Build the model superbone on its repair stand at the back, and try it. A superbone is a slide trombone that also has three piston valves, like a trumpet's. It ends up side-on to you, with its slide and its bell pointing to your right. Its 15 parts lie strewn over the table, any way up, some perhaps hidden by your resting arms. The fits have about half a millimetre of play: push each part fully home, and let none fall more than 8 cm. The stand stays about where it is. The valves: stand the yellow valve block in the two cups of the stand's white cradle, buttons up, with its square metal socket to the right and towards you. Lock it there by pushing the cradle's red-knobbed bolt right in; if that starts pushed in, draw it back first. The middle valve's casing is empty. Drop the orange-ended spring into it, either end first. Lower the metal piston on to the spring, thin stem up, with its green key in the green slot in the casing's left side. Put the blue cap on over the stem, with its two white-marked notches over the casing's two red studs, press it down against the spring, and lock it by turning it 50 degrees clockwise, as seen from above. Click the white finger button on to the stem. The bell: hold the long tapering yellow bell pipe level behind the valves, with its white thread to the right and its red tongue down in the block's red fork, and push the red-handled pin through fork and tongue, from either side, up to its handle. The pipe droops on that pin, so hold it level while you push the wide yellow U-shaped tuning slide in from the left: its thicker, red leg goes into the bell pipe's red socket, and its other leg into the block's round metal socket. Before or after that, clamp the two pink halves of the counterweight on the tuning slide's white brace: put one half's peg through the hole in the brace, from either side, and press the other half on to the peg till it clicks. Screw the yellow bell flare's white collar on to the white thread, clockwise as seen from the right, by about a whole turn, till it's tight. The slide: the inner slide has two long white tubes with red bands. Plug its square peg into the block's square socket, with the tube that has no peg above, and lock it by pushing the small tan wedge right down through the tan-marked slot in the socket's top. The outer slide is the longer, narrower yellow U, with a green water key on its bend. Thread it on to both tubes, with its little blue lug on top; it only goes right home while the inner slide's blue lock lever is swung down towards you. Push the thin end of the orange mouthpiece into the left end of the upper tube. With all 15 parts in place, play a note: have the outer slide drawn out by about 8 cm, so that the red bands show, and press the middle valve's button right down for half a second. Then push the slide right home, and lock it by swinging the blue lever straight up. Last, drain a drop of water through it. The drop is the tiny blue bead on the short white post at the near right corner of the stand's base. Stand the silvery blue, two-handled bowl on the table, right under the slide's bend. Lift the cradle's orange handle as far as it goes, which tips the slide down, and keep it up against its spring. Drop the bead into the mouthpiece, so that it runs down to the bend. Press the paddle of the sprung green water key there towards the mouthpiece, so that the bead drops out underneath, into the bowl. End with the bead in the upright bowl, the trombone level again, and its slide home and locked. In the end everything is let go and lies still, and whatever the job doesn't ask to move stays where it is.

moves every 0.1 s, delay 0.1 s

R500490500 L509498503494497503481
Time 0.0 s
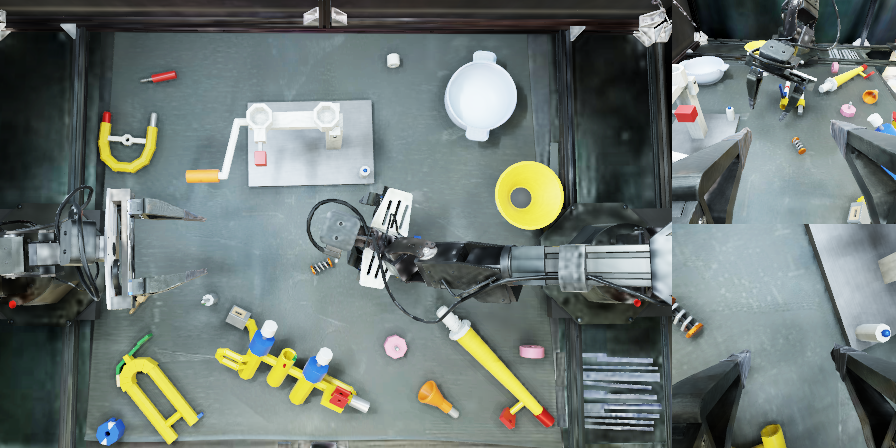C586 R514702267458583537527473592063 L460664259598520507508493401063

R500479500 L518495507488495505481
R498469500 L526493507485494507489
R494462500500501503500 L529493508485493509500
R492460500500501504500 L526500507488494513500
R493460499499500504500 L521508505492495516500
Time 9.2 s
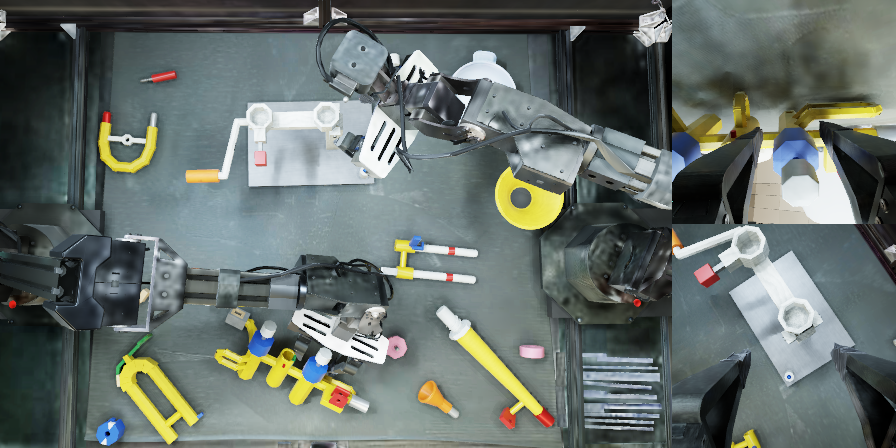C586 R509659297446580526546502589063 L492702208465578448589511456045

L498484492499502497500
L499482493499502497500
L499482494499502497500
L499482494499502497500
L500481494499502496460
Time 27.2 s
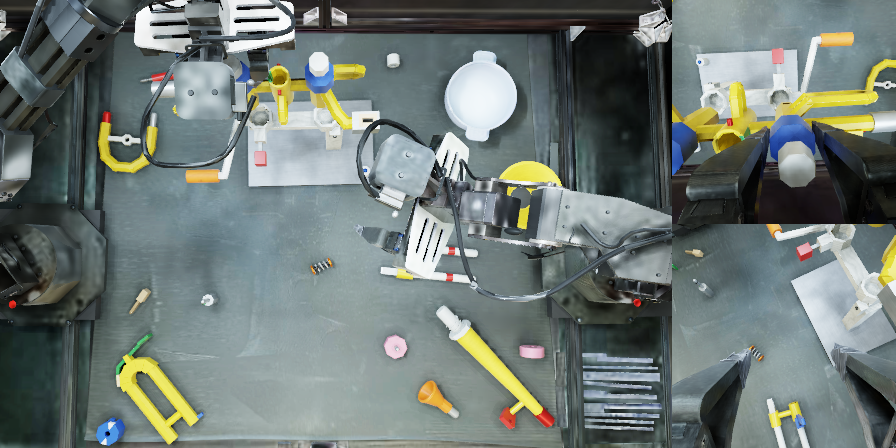C586 R514646268434572521534504594063 L479641304502598478400501495033

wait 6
L500502499499500500490
L500504497
L500506496498500501490
L498505495
L498504495498501500490
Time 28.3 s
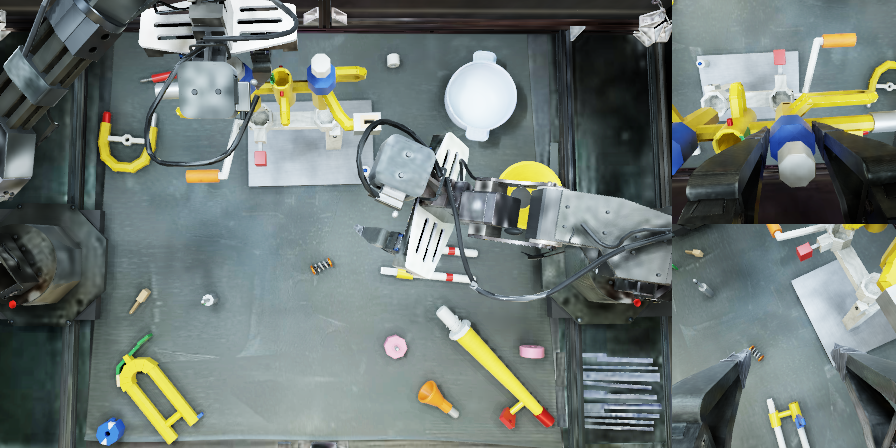C586 R514646268434572521534504594063 L479643303502597477400501495033

L498503495
L498500496
L497498496
L497496497
L496495497
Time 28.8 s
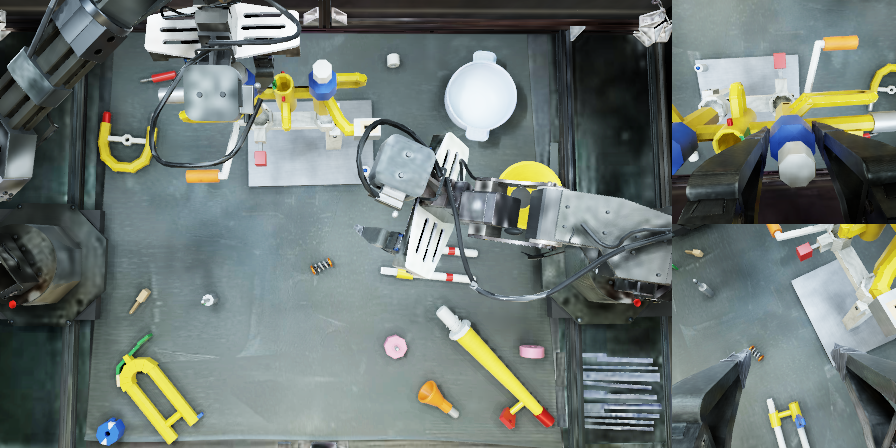C586 R514646268434572521534504594063 L479645303502597475400501496033

L497496497
L497495496
L497495496
L497496497
L497496497
L497496497
L497496497
L497496497
L497496497
L498498498
hold
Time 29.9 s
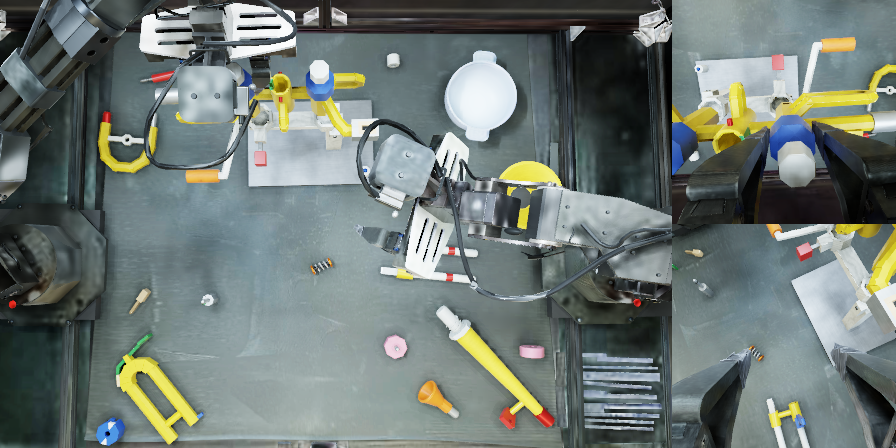C586 R514646268434572521534504594063 L479643302502597475400501496033

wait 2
L500500500
L499502501
L499504501
L500506501
L499507501
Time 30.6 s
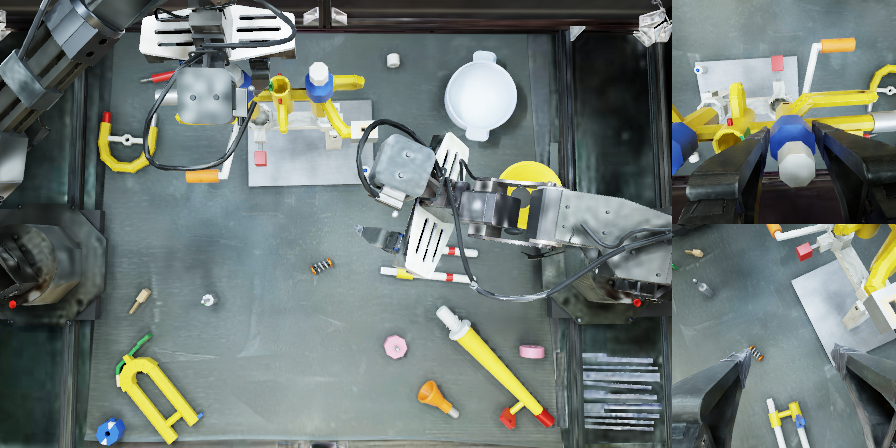C586 R514646268434572521534504594063 L479645302502597475400501496033

L499507501
L499506501
L500507501
L500507501501500501490
L500507501
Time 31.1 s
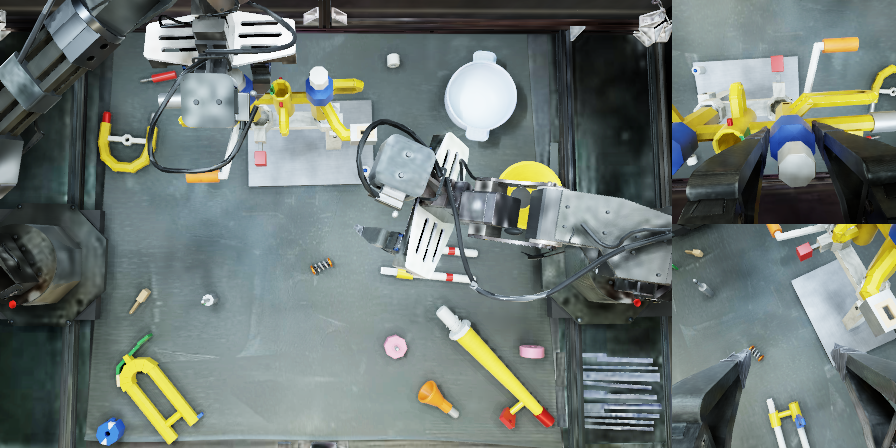C586 R514646268434572521534504594063 L479648302502597475400501496033

L500507500
L500507500
L500508500
L500507500
L501507500
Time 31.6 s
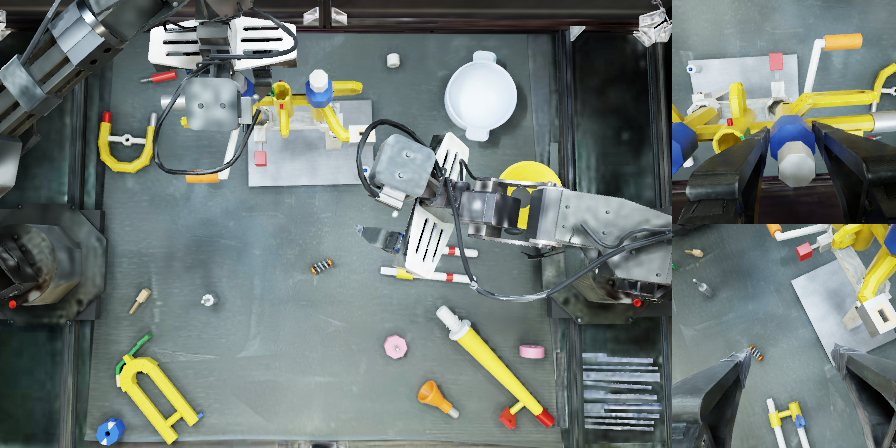C586 R514646268434572521534504594063 L478650302502597476400501496033

L501507500
L500508500
L501511501
L501513501
L502515501
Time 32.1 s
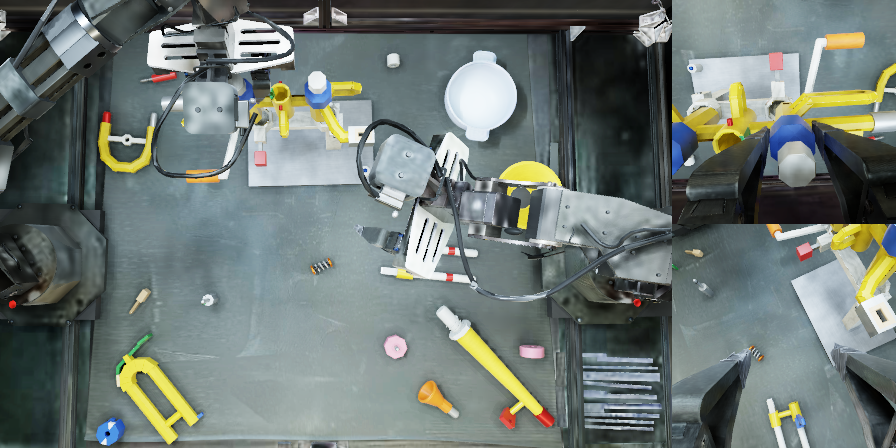C586 R514646268434572521534504594063 L478651302503597477400503496033

L500500500500500500490
L500500500
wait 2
L502501500
L503501500
L504501500499500501490
L505501500
L505508500
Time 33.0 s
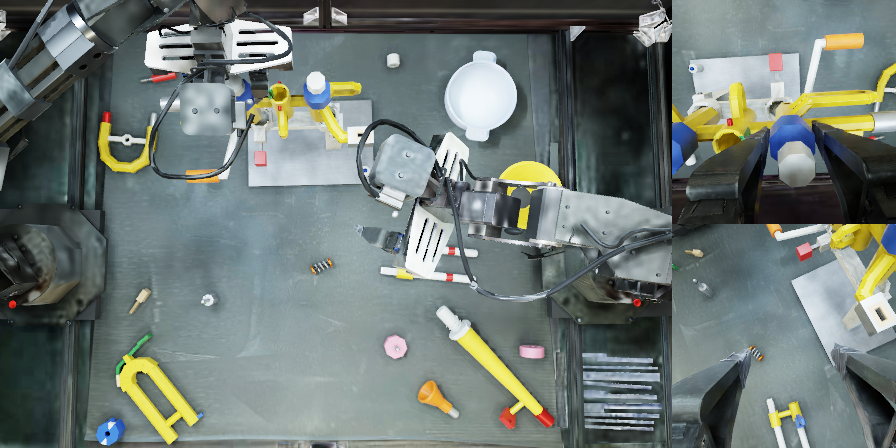C586 R514646268434572521534504594063 L478650302504597477400503496033

L504513501
L503514500500501501490
L502514500499501500490
L502517501
L502520502
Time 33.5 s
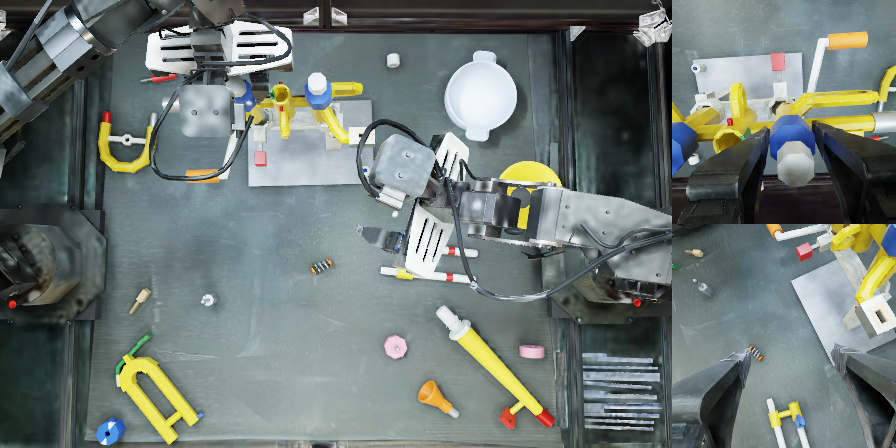C586 R514646268434572521534504594063 L478651302506597478400505497033

L503521501498501502490
L504520502496501503490
L504519502495500504490
L504520501496498506490
L504519501497498508490
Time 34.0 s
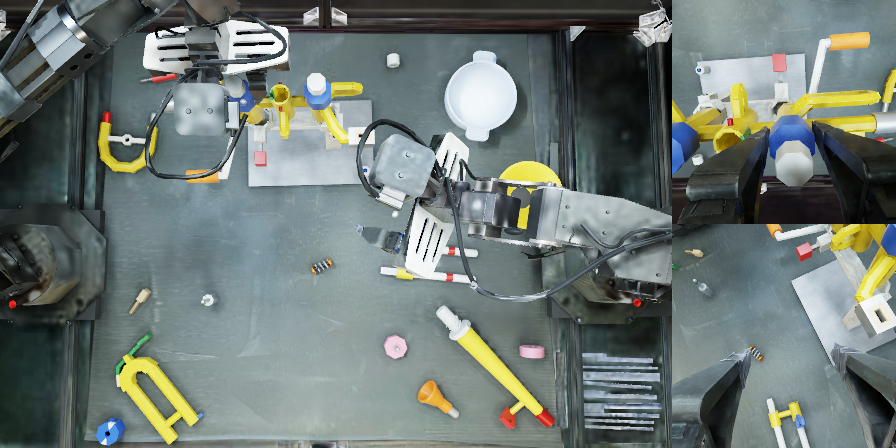C586 R514646268434572521534504594063 L478651302508597476400507497033

L503518501499498508490
L503518499500498508490
L503518500501499506490
L502519500501501504490
L502519501499501503490
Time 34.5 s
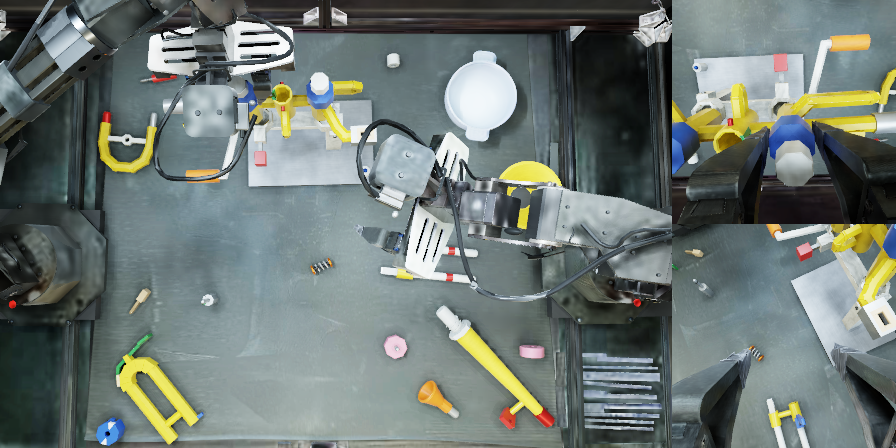C586 R514646268434572521534504594063 L479651302506597477400504495033

L502520502498501503490
L502520502498501504490
L502519501498501504490
L502519502498500504490
L502519502498500504490
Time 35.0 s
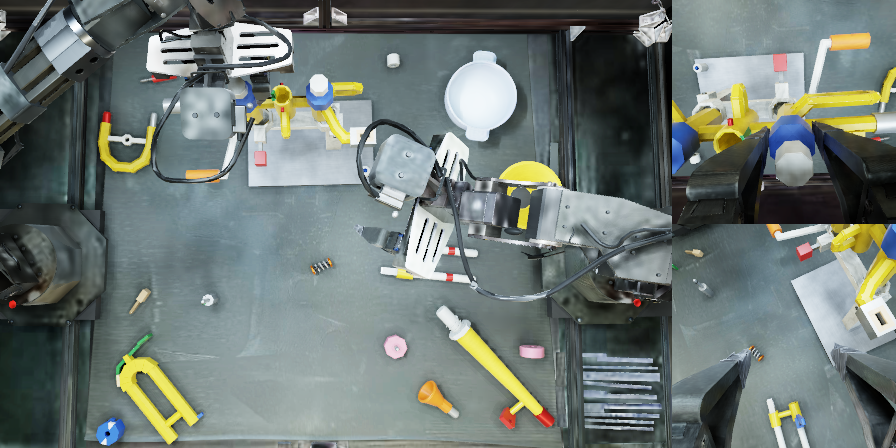C586 R514646268434572521534504594063 L479651302506597478400505496033

L502519502498500504490
L502519502498500504490
L502519502498500504490
L502519502498500504490
L502517502498500504490
L502516502498500503490
L502514502497500503490
L503513502497500502490
L503512502497500502490
L503511501497500503490
L503509501498500502490
L503507501
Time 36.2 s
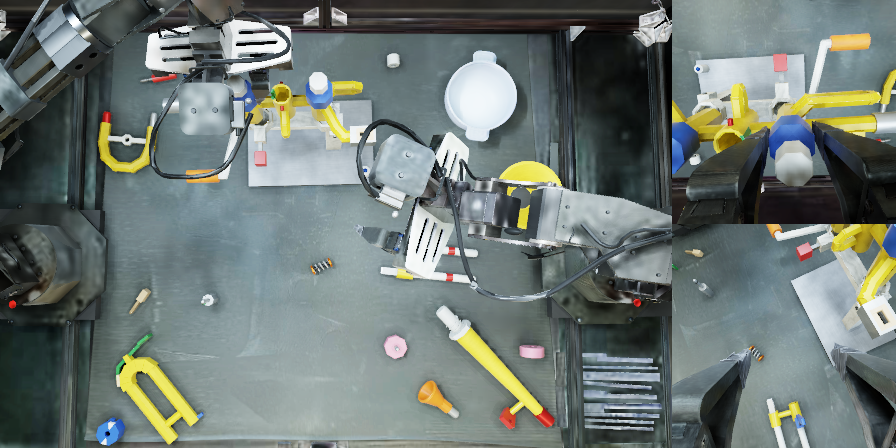C586 R514646268434572521534504594063 L479651302507597476400506496033

L504505501498501501490
L504504501
L504506500
L504509501
L504511500
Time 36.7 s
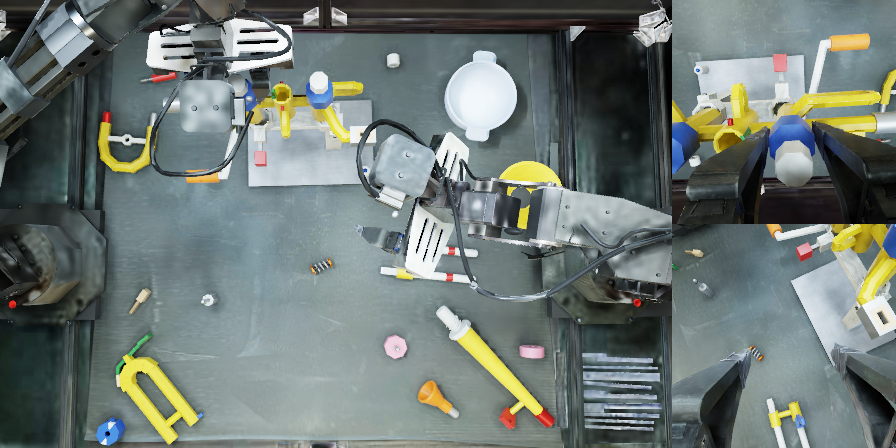C586 R514646268434572521534504594063 L479651302506597475400506496033

L503513500
L503515501
L503517501
L504518501
L504520501
L504522501498500502490
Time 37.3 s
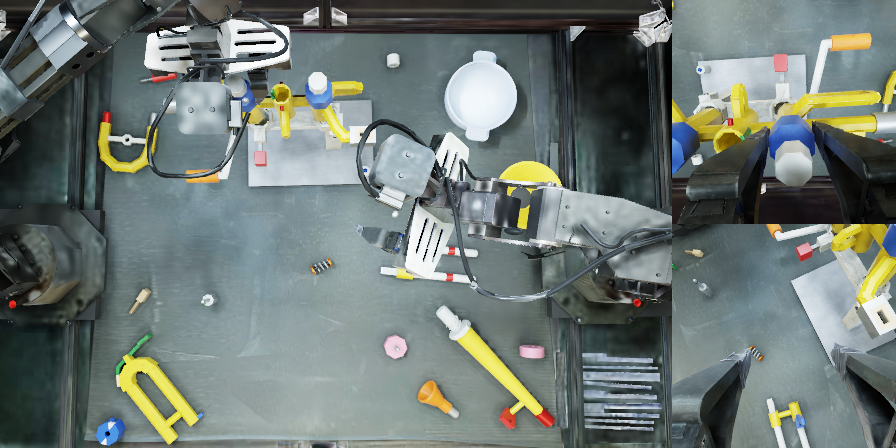C586 R514646268434572521534504594063 L478651302508597476400507496033

L504524502498500503490
L504526502498500503490
L503527502498500504490
L503527501498500505490
L502526501497500505490
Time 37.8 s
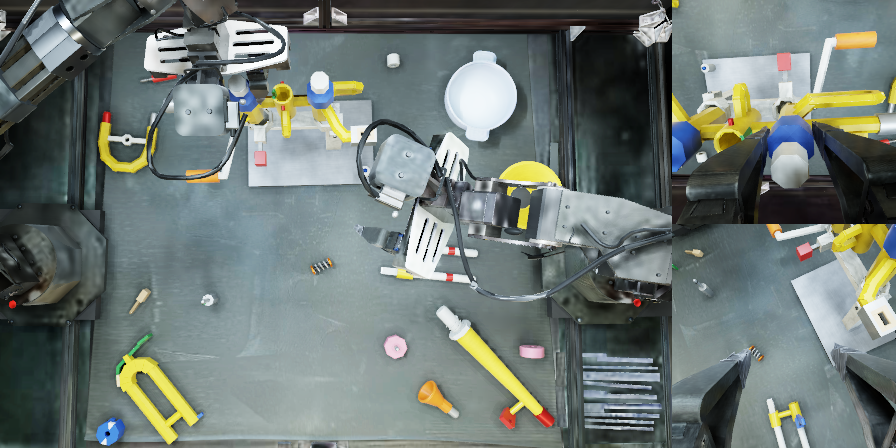C586 R514646268434572521534504594063 L479651302511597477401510496033

L502526501497500505490
L502525500497500505490
L502525500497500506490
L502526500497501506490
L502526500497501506490
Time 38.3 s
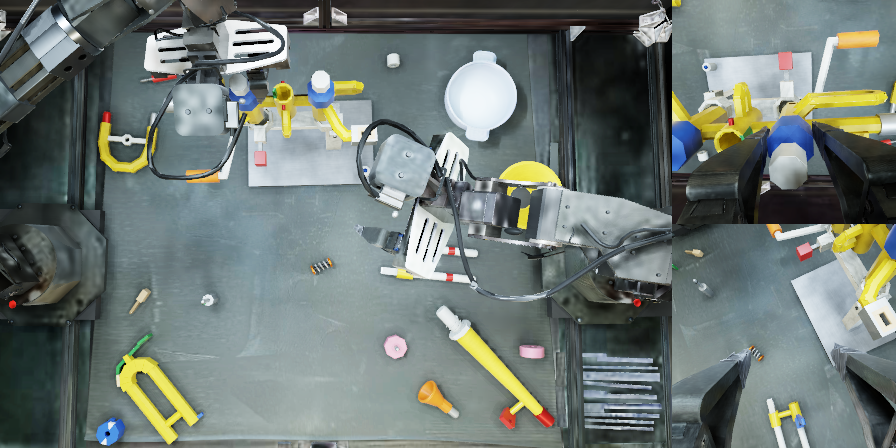C586 R514646268434572521534504594063 L479651302512597477401511496033

L502526500497501506490
L502524500497500505490
L502522500498500505490
L502520500498500504490
L502517499498501504490
L502516500498501503490
L502514500498501503490
L502514499498501502490
L502512499
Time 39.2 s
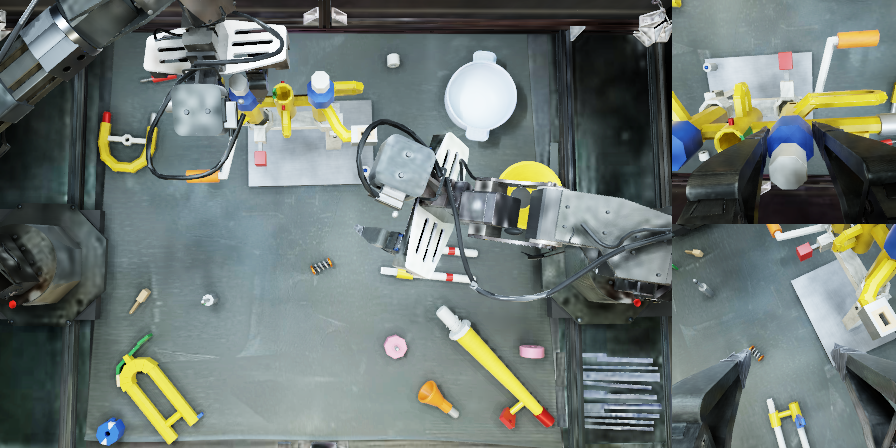C586 R514646268434572521534504594063 L479651302512597477401512497033

L502510500499501501490
L503508499
L503506499499501500490
L503505499
L502511500499501499490
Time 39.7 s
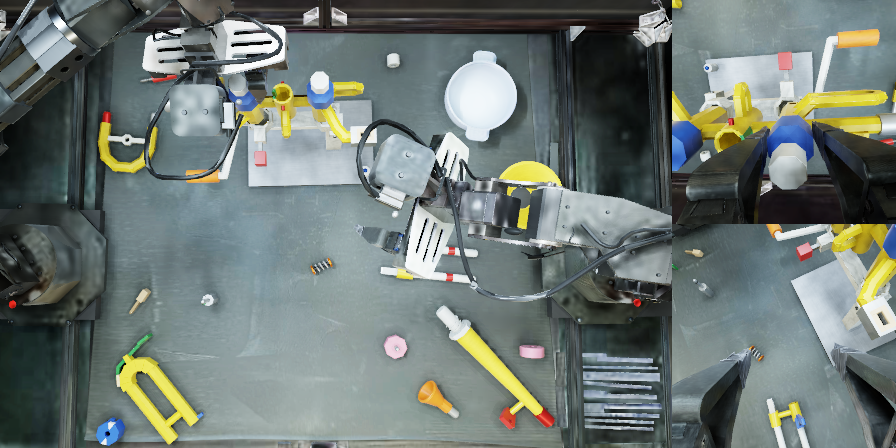C586 R514646268434572521534504594063 L479651302512597477401512497033

L502516500
L503516500
L504519500
L504522501498501501490
L504525502
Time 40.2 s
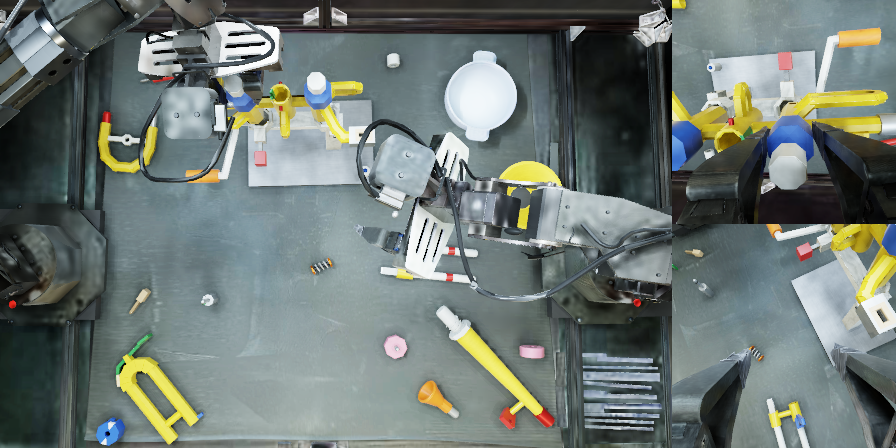C586 R514646268434572521534504594063 L478651302516596478401516498033

L505526501497501501490
L505525501496500503490
L504523502495499505490
L504524501496499507490
L504523500496498509490
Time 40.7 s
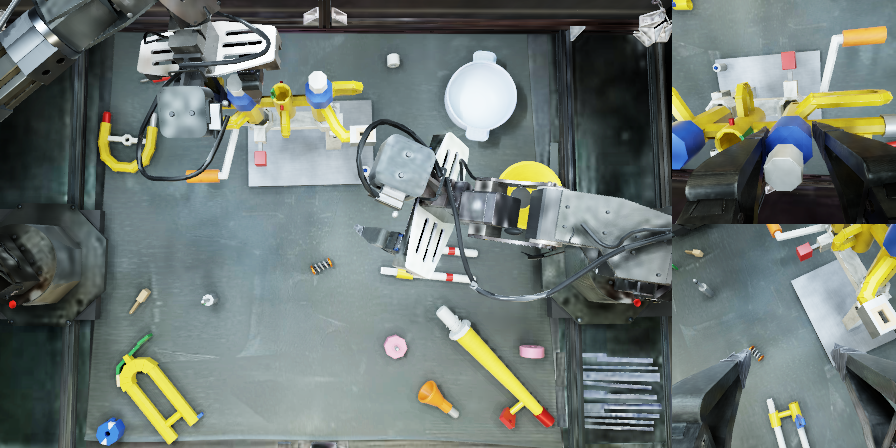C586 R514646268434572521534504594063 L479651302519596477402519498034

L504523499498498509490
L504523498499499509490
L503523498500500507490
L503524498500501505490
L502523499499501504490
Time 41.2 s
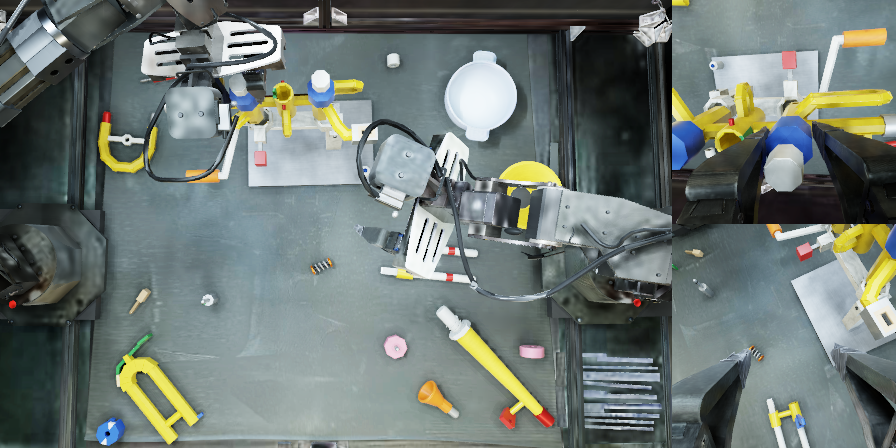C586 R514646268434572521534504594063 L479651302517596479401516496034

L502523499498502504490
L503523500497502504490
L502523500497501505490
L502524500497500505490
L502524500497500505490
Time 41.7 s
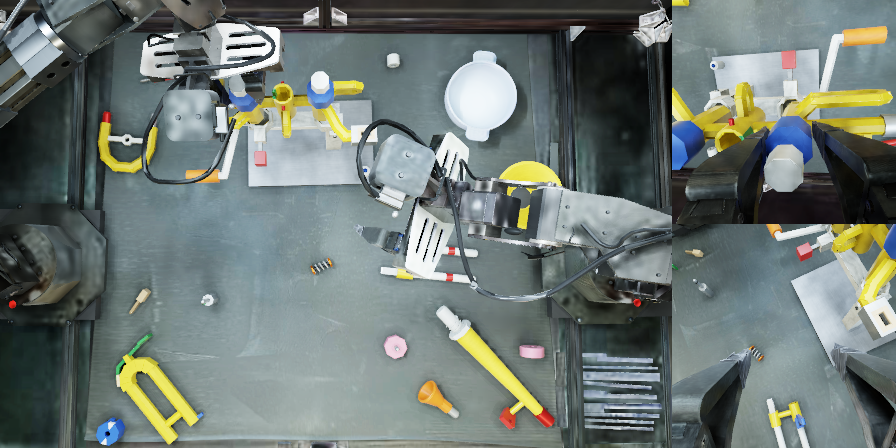C586 R514646268434572521534504594063 L479651302517596479402517497034

L503524500497500505490
L503524500497500505490
L502524500497500505490
L503524500497500505490
L503522500498501505490
L503520500498501504490
L504518500498501504490
L504516500498501504490
L504515500498501504490
L504514500498501504490
L504511500498501503490
L504510499498501503490
L500500500500500500490
L500500500
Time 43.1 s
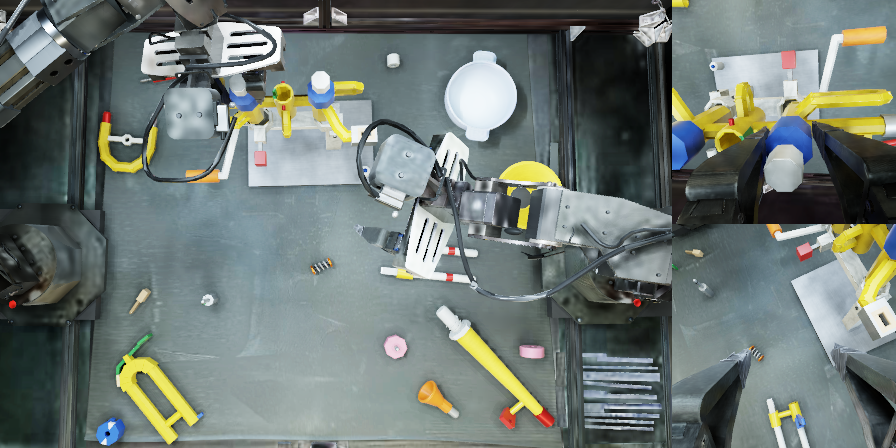C586 R514646268434572521534504594063 L479651302516596478401516498034

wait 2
L501502499
L501503499
L502505500
L502506500
L503506501499501500490
L504505501
L504505500
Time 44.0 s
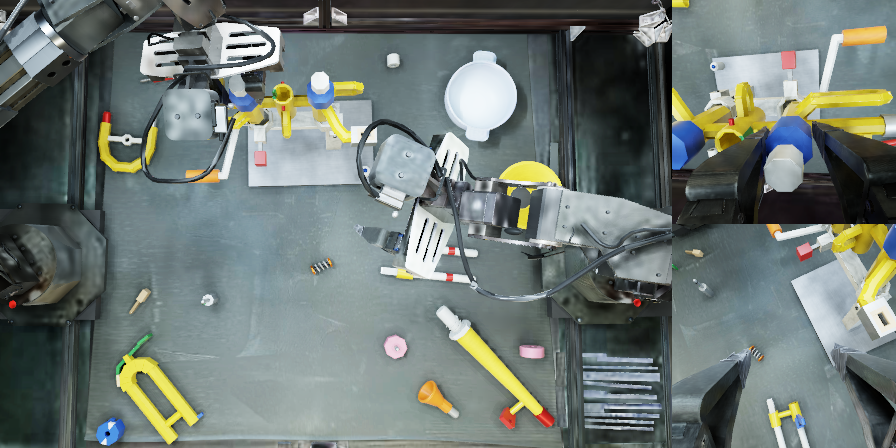C586 R514646268434572521534504594063 L479651302517596478402517499034

L504506499
L504506500
L504506499
L505506500
L506506501
L506506501
L507506501
L505506499
L504506498
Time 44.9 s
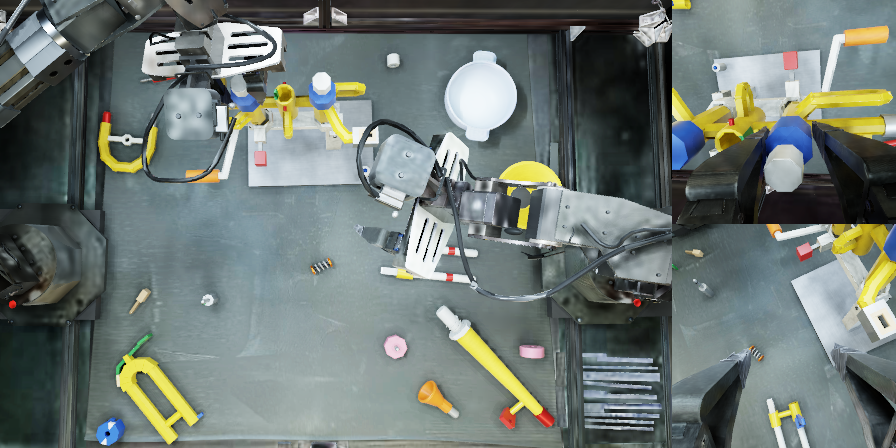C586 R514646268434572521534504594063 L480651302517596478402517499034

L502506498
L501506499
L501507500
L501506502
L502507502
L504506502
L505507501
L506507500
L504508501
L503508500
L503511500
L503513500
L503515500
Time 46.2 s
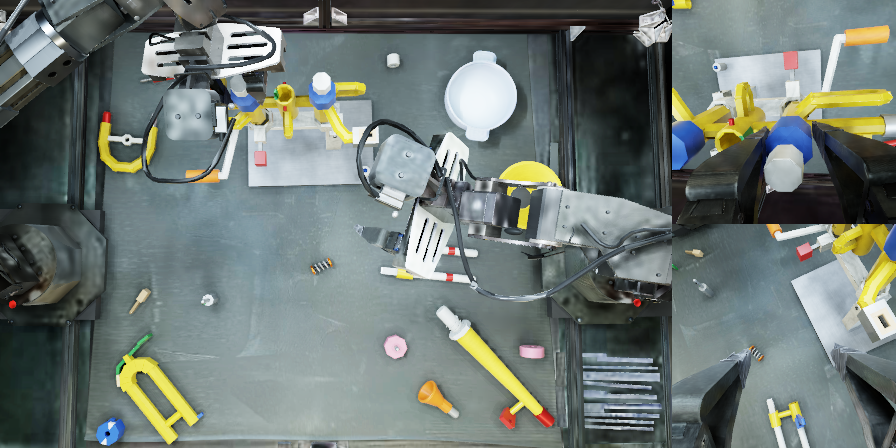C586 R514646268434572521534504594063 L479651302518596479402518499034

L504517500
L504519501
L500500500500500500490
hold
L500502500
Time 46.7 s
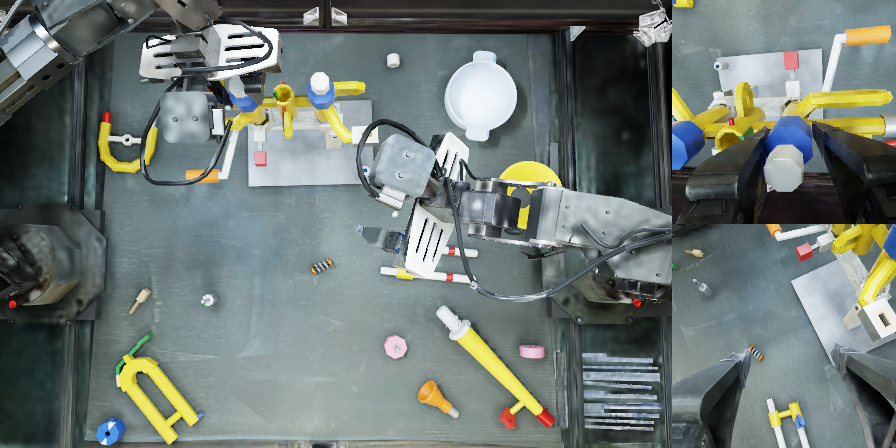C586 R514646268434572521534504594063 L479651302519596479402519498034

L501502500
L502502501
L503501501499500502490
L504502502498500503490
L506501503498500503490
L506505502499500501490
L505509502501500499490
L504510501
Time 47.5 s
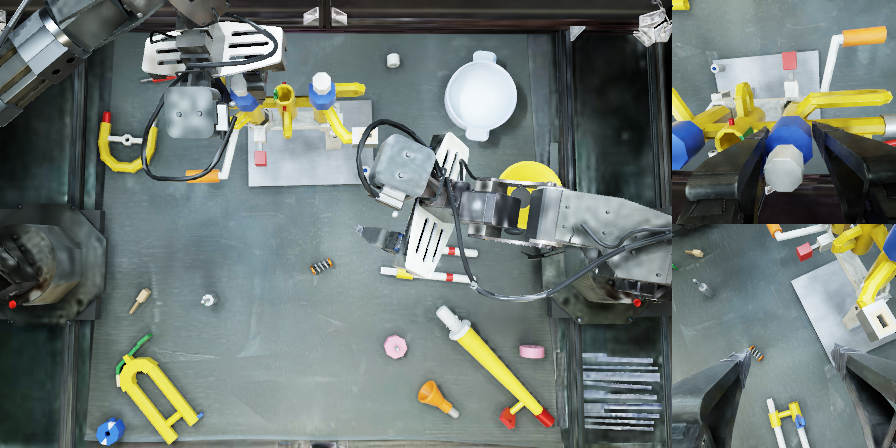C586 R514646268434572521534504594063 L480651302517596478402517499034

L502512501499501500490
L500511501
L500512502498501499490
L501510501498500500490
L501506501497500501490
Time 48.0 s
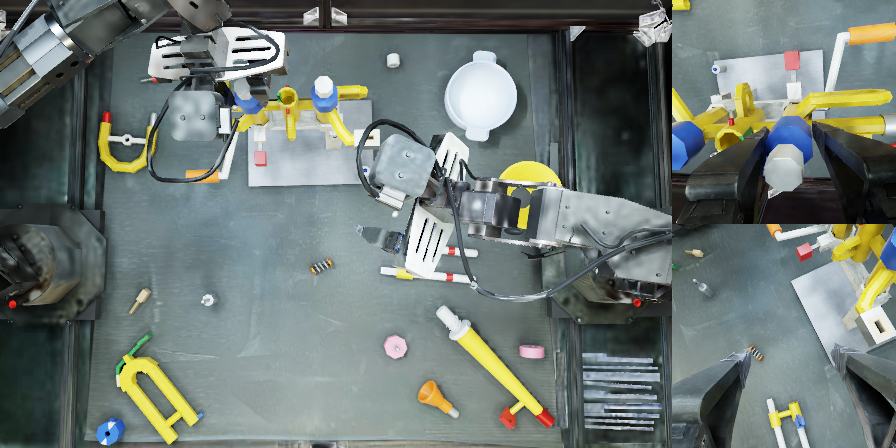C586 R514646268434572521534504594063 L480654302518596477402518500034

L502503501498499503490
L503502501498498504490
L503503500500497504490
L502502500502498504490
L501503500502498502490
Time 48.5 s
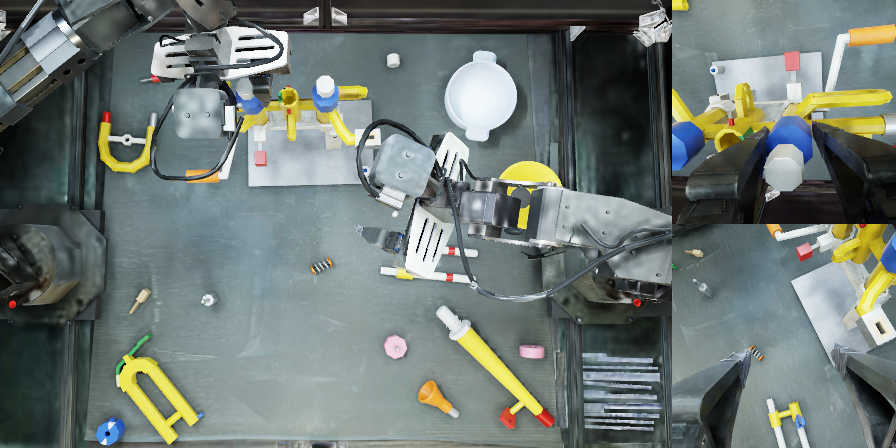C586 R514646268434572521534504594063 L481655302516596477401516499034

L501503501502499501490
L500504502501499500490
L500504502500500499490
L500502501
hold
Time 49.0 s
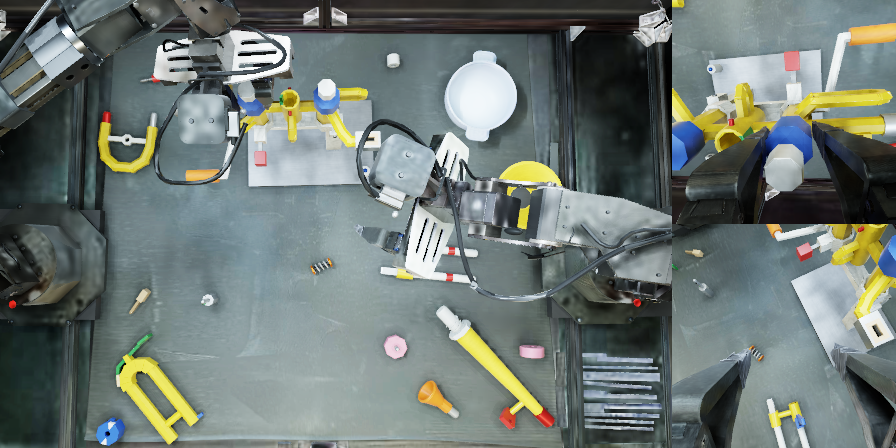C586 R514646268434572521534504594063 L481656302515596478401516499034

hold
hold
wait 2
R494505502504503500460 L500499501500499500514
R487510504508506500460 L500499501500499500514
R480514502511507501460 L500489501500499500513
